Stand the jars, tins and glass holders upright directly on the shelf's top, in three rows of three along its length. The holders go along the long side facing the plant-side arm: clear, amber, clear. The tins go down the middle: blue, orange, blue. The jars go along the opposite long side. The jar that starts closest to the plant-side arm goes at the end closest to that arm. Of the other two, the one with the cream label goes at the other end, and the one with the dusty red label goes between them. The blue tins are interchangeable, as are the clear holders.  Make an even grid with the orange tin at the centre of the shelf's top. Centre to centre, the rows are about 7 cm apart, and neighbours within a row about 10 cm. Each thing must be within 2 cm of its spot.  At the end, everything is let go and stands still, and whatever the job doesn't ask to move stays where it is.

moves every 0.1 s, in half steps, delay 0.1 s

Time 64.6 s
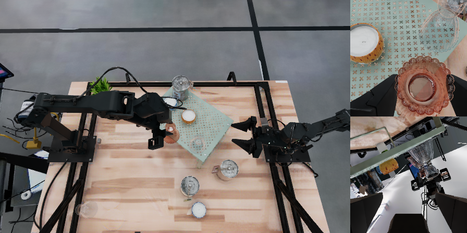C565 R551678324402504519481456412080 L495671324563577503505500400039

L520498521500496498490
L517496516
L511498508
L507500507500498500490
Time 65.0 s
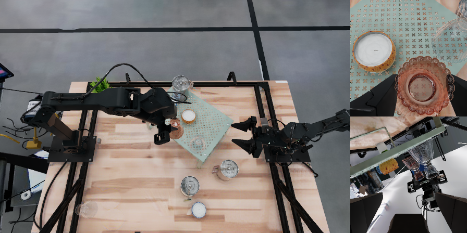C565 R551678324402504519481456412080 L498672328563577504507500400039

L507504505
L507506505
L507506505
L507506507500498500490
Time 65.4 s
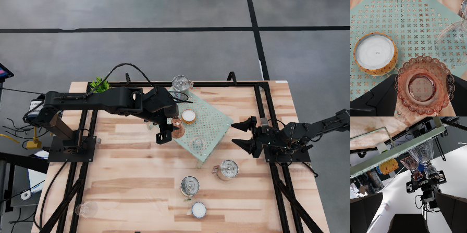C565 R551678324402504519481456412080 L499673329563577505508499400039

L507506505
L505504505
hold
hold
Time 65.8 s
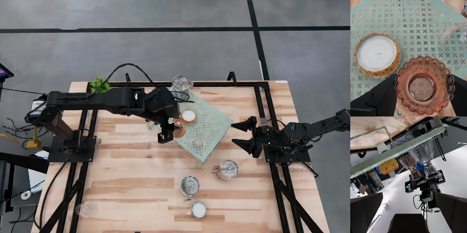C565 R551678324402504519481456412080 L500674330563578505509499400039

hold
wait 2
L500508500
L500518500
L502518500
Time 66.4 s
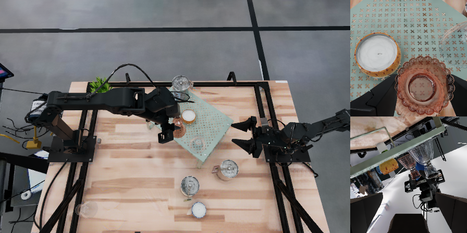C565 R551678324402504519481456412080 L500675330563578505509499400039

L500512498
L500508500502500500521
L500502500502500500521
L500502500500498500518
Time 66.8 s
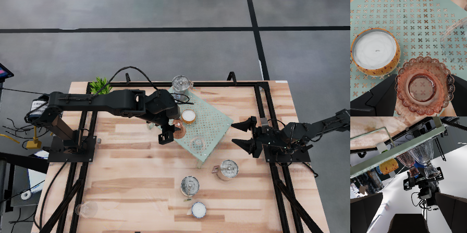C565 R551678324402504519481456412080 L501677330563577505509499400047

hold
hold
hold
hold
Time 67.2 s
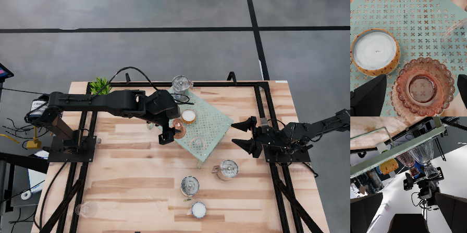C565 R551678324402504519481456412080 L501677330563577506509500400058

L483486497
L467470495500502500500
L448472482500510500500
L438486470500516502500
L448494470500514502500
